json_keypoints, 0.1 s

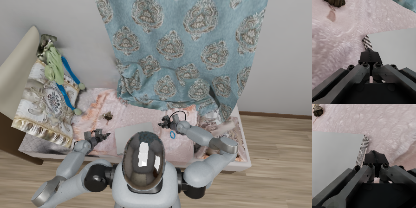R 522 -46 72, 36 62 -69, 53 -75 -40, 3. L 407 361 66, 65 -38 -65, -9 -90 43, 0. Camera -117 -31 1390, 54 1 -84, 6 -100 3
{"right": {"points": [478.9, -120.9, 154.9, 516.2, -37.6, 76.2, 528.2, -54.6, 67.1]}, "left": {"points": [328.0, 407.0, 144.0, 405.7, 352.5, 69.8, 407.5, 370.5, 61.2]}}

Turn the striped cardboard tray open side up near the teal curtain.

{"right": {"points": [479.9, -114.2, 152.4, 516.6, -29.2, 75.4, 527.5, -43.8, 67.1]}, "left": {"points": [328.4, 407.6, 144.0, 406.1, 353.3, 69.8, 407.9, 371.3, 61.2]}}
